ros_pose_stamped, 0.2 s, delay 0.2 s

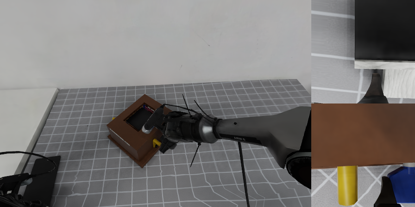R 334 -7 54, 42 0 -91, 71 -63 33, 39. L 94 419 14, -1 -1 -100, 14 -99 0, 48. Camera 11 38 597, 66 2 -75, 0 -100 -3
right_pose: {position: {x: 0.3338, y: -0.0065, z: 0.0542}, orientation: {x: 0.881, y: 0.422, z: 0.193, w: 0.093}}
right_gripper: {position: 0.0393}
left_pose: {position: {x: 0.0940, y: 0.4188, z: 0.0142}, orientation: {x: 0.998, y: 0.069, z: -0.006, w: 0.003}}
left_gripper: {position: 0.0478}

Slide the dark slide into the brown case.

right_pose: {position: {x: 0.3339, y: -0.0066, z: 0.0544}, orientation: {x: 0.880, y: 0.423, z: 0.193, w: 0.094}}
right_gripper: {position: 0.0000}
left_pose: {position: {x: 0.0936, y: 0.4188, z: 0.0122}, orientation: {x: 0.997, y: 0.070, z: -0.007, w: 0.003}}
left_gripper: {position: 0.0480}
